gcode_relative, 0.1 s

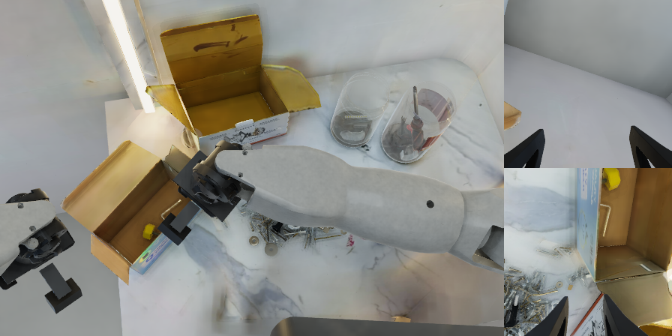R 417 197 148, 13 24 -96, 55 79 27, 28. L 286 460 195, -2 42 -91, -68 66 32, 69. Camera 155 96 966, 36 2 -93, 6 -100 0

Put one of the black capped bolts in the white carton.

T1 G91 G1 X1.4 Y-5.7 Z-4.1 A-0.1 B0.2 C0.3 S28.0
T2 G91 G1 X0.0 Y0.0 Z0.0 A0.0 B0.0 C0.0 S70.4
